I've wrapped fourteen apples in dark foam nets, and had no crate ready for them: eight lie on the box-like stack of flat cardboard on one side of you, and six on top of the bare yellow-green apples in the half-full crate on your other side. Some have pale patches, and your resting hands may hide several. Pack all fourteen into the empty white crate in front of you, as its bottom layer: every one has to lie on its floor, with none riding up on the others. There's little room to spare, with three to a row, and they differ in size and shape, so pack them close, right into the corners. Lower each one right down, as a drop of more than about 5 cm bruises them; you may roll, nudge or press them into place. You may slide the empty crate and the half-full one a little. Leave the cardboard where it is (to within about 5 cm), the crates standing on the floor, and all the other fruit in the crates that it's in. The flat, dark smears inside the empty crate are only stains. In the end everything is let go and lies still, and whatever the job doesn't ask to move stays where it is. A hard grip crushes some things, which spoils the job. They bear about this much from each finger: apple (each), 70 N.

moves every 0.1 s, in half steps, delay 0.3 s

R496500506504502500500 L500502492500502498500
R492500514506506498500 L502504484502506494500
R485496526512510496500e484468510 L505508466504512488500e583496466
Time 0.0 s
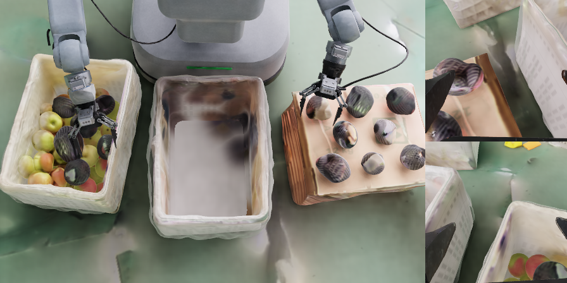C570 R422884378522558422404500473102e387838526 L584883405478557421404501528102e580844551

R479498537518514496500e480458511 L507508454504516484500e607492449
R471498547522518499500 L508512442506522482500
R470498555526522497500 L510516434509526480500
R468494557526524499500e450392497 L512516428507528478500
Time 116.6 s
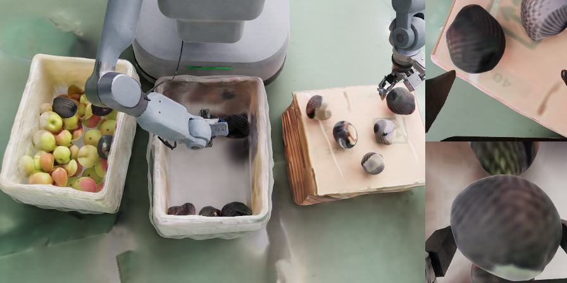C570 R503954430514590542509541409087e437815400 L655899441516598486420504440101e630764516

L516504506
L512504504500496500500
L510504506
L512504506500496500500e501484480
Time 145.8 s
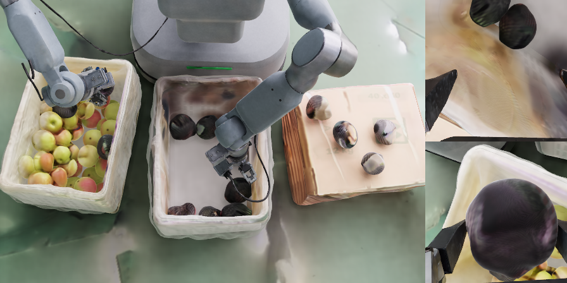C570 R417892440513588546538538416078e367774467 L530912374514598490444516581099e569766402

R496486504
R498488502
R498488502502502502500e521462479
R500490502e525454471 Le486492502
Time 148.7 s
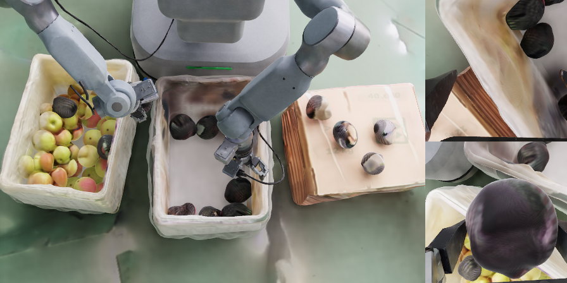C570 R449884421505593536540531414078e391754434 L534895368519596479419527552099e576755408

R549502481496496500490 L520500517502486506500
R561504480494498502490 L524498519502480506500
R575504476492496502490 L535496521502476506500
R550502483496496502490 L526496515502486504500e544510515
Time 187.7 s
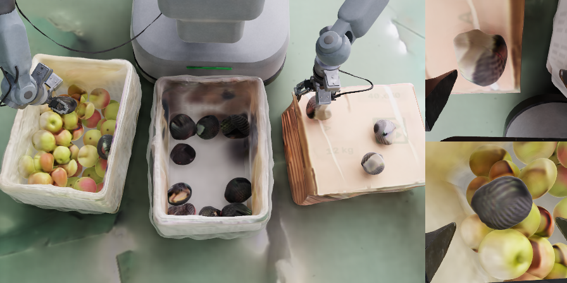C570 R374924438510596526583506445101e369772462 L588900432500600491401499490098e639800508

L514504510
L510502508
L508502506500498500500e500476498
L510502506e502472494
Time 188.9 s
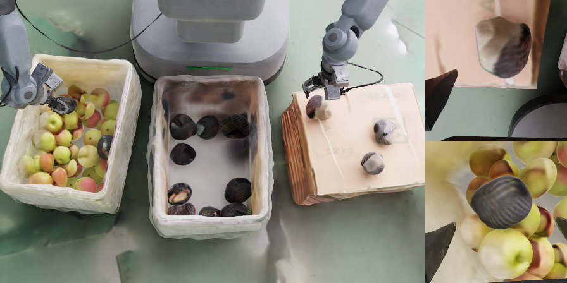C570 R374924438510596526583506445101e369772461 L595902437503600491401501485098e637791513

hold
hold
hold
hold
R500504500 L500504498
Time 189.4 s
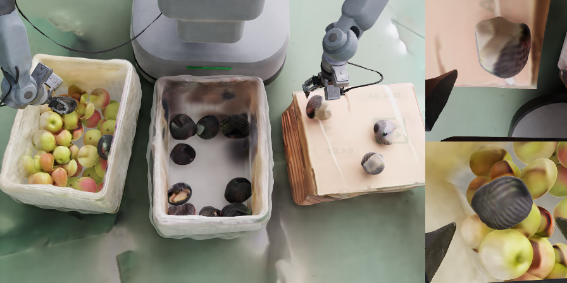C570 R374924439510596526583506445101e369772461 L594902437503600491401501485098e637791513

R500508502 L500508498
R500510500500502500500 L500512500
R502512500 L502514502e507484478
R502512502 L502514502e507480474
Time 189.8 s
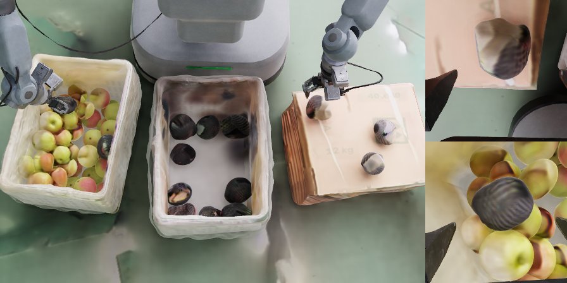C570 R374924439510596526583507445101e369772461 L594902436503600491401501485098e638790512

R502508502 L506510502
R500508502500502500500 L504508502
R500510500 L504510500
R500512502 L502514500
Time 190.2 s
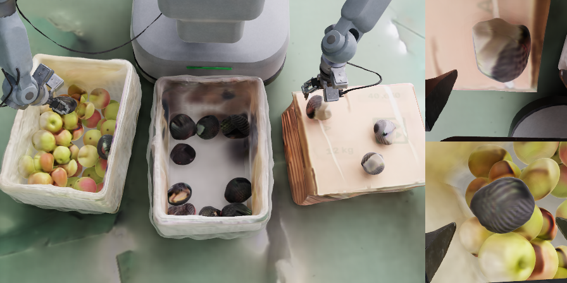C570 R374926439511596527582507444101e369774460 L594905436503600491401501485098e639788509

R500510502 L504512502e505490480
R500510500498502500500e494514514 L502510502e505488480
R500510500e494516514 L504510500
R500512502 L504512500
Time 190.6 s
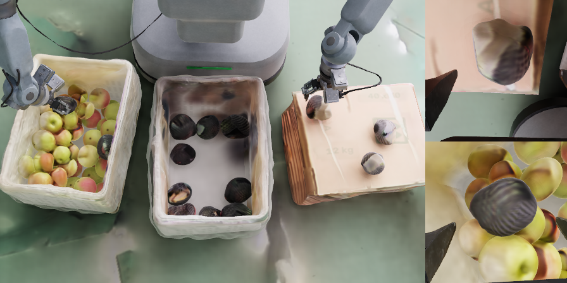C570 R374928440511596527582507443101e368775460 L594906436503600491401501485098e639788507

R500508498500502498500 L504510500
R502510500 L504510502
R500510500 L504512500
R502512502 L504514500e505494478
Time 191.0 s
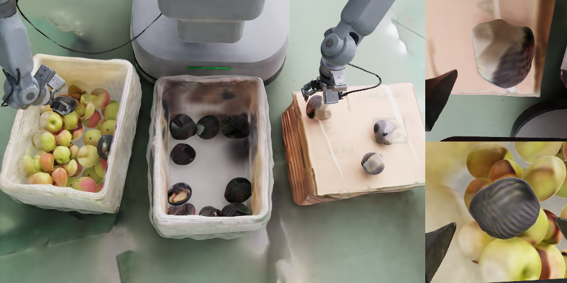C570 R374930440511596526581506442101e367778462 L595908436503600491401501485098e640787504

R500508502 L502510502e505492480
R500508502e496510510 L504510502
R502508500e496512510 L504512500
R502510502 L504514500
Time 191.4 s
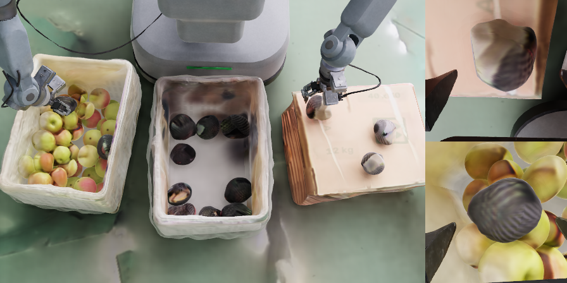C570 R375932441512596526581506442101e367779461 L595910436503600491401501485098e640786502

R500506500 L502510502
R500508500 L502510500
R502508500 L502512500
R502510502 L504514500
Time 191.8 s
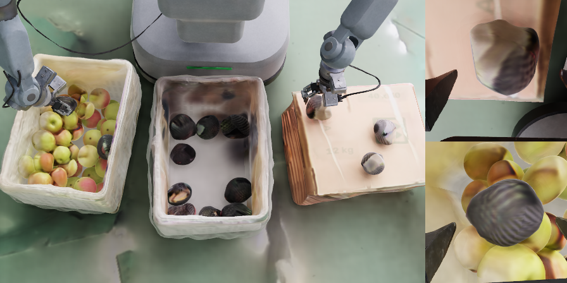C570 R375934441512596526581506442101e367781462 L595912436503600491401501485098e640786500

R500506500 L502510502
R500506498 L502510502
R500508498 L502512502
R500508500 L504514502e503498480
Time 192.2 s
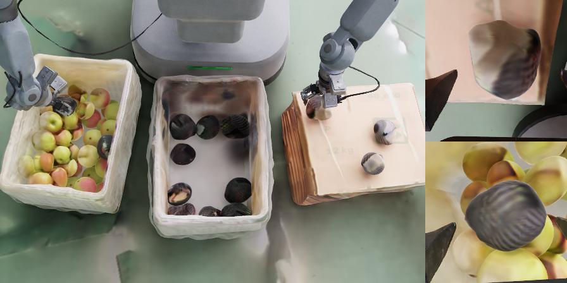C570 R375935442512596526581506441101e367782461 L595914435503600491401501485098e641787499

R498506498 L504510502e502496484
R500506496 L504510500
R500506498 L502512498
R500506500 L502514498
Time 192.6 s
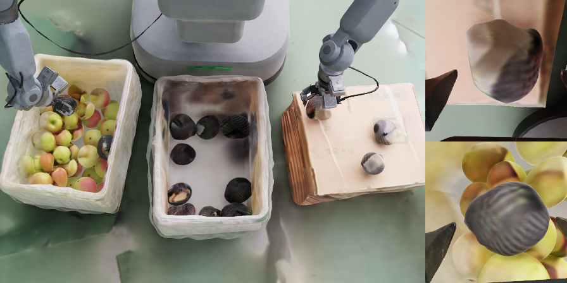C570 R375937443512596526581506441101e367783461 L595916436503600491401501485098e641787496

R500504498 L504510502
R500504496 L504508502
R500506498 L504510502
R500506498 L502514502
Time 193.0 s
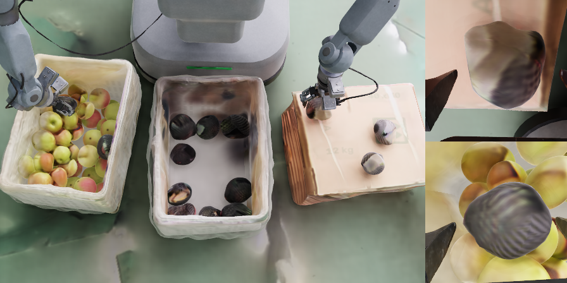C570 R375938443512596526581506441101e367783460 L595918435503600491401501485098e642787494

R500506498 L502514502
R500506498 L502514500
R500506498e506500482 L504514500
R500508500e506498482 L504514502
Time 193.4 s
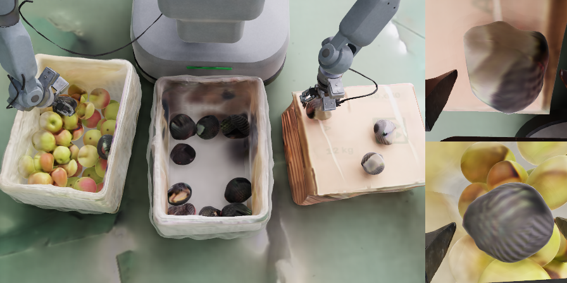C570 R376939443512596526581506441101e367784459 L595920435503600491401501485098e642788493

R498508502 L504514502
R500508504 L504514502
R500506498 L504514500
R502506496 L504514502
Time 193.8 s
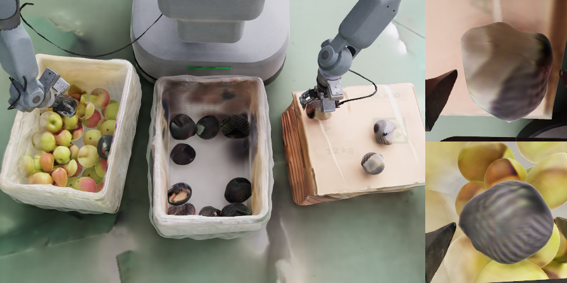C570 R376941443512596526581506441101e368784456 L595922435503600491401501485098e642789491

R502506498 L502512500
R502508498 L502512502
R502510500 L502510502
R500510500 L504508502
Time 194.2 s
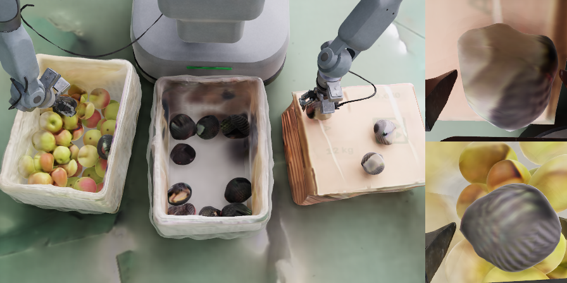C570 R376942444512596526581506441101e368785455 L595924435503600491401501485098e642790490

R502510500e507502480 L504504502
R500508498e509502480
R500506502
R498504502
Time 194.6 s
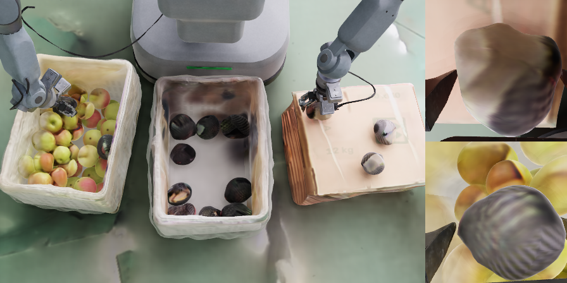C570 R376944444512596526581506441101e369786454 L595926435503600491401501485098e642791489

hold
R500500496
R502500496
R502500496
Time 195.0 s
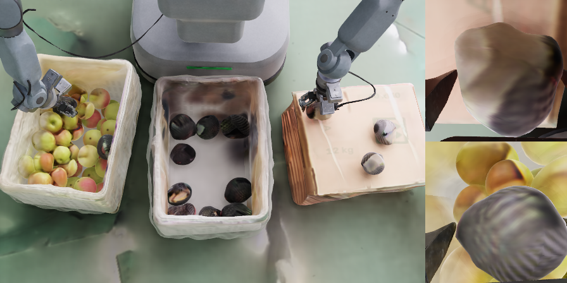C570 R376945445512596526581506441101e370786451 L595926435503600491401501485098e642791489

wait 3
R500498500
R500496500
R500496500500500500494 L500500500500500500494
R500498504500500500494 L500500500500500500494
R500500506502500500488 L500500500500500500488
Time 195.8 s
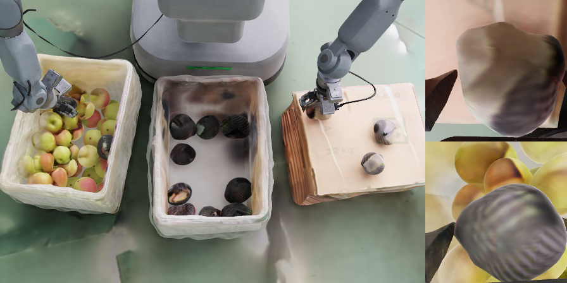C570 R376945444512596526581505442101e370786451 L596926435503600491401501485098e642791489

R500500506502500500488 L500500500500500500488
R498500504500500500488 L500500500500500500488
R498500500500500500488 L500500500500500500488
R500500502500500500488 L500500500500500500488
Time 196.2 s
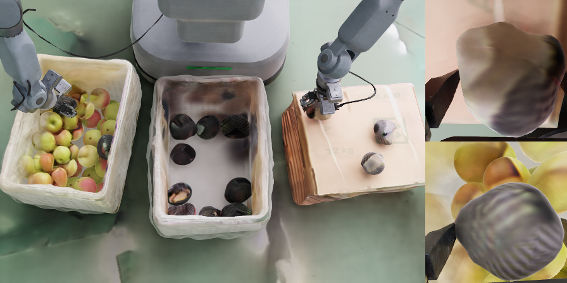C570 R376945444512596526581506441089e370786451 L596926435503600491401501485086e642791489

R498500502500500500488 L500500500500500500488
R498502498500500500488 L500500500500500500488
R500502498500502500488 L500500500500500500494
R500502494498502502488 L500500500500500500494
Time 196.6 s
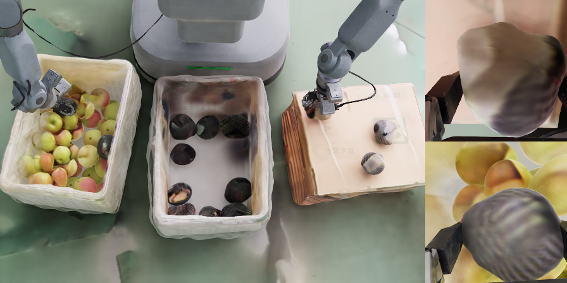C570 R376944444512596526581506442079e369786451 L596926435503600491401501485078e642791489

R502500492498500500488 L500500500500500500494
R502500492498500500488 L500500500500500500504
R502500490498500500488
R504500490496502500488
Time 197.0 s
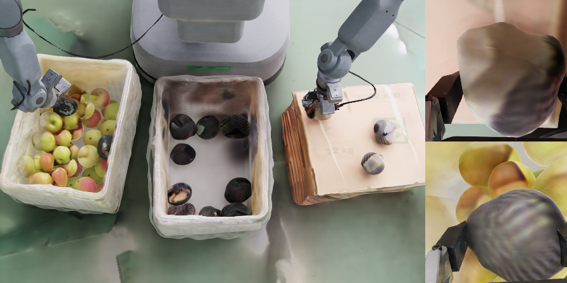C570 R376945445512596527581507442069e370786451 L596926435503600491401501485077e642791489

R504500490496502500494
R504502490496502498488
R504502488498500498494
R504502488498500500494
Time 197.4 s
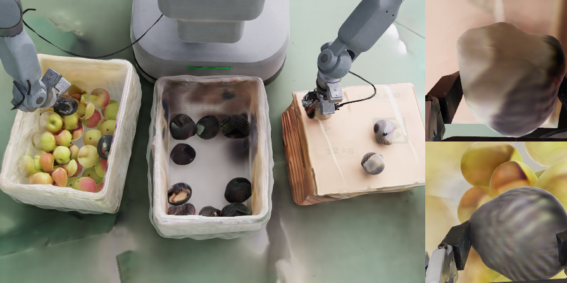C570 R376944446511596527581507442064e370786451 L596926435503600491401501485077e642791489

R504498488498500500494 L498480500
R504494488496502500504 L498460500
R504488488 L496436494
R504486488 L494426488
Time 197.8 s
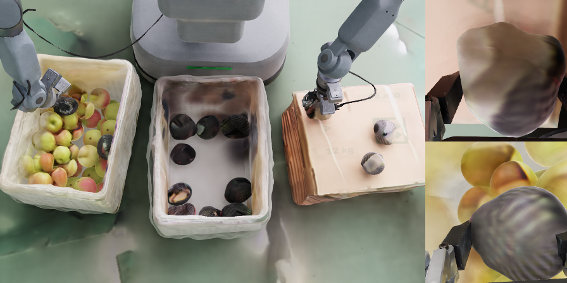C570 R375944446511595528581507442063e369786452 L596925435503600491401501485077e642790490

R504486488498500498504 L492428486498500498500
R506478490 L491430474496500496500
R504470490498500498504 L491430464494502496500
R504468492 L493432460492502496500e496484508
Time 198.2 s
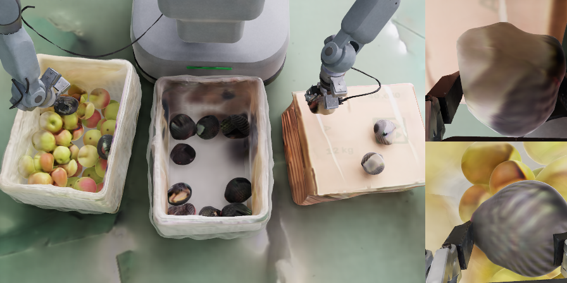C570 R375943445511596526581507441060e369784454 L596914435504600492401502484077e641786497

R504438486502498502504 L493422452492502496500e498486500
R506406482508498506504 L493410448492502494500
R500500500500500500504 L500500500500500500500
R500500500500500500504 L500500500500500500500
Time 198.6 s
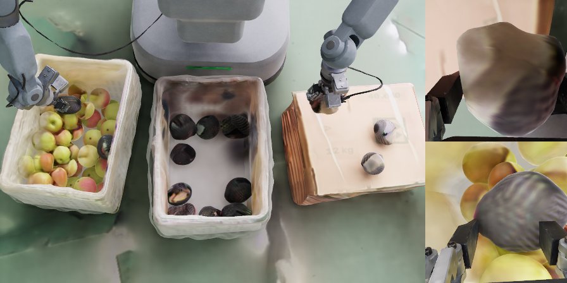C570 R375936444511596526581507441054e368781457 L596901430506599490401505484077e640784500

R499490520506504500504 L502494512506498498500
R502480488500498500504 L501480480
R502498500500500500504 L496496496
R502500502500500500504e504494488 L496496498
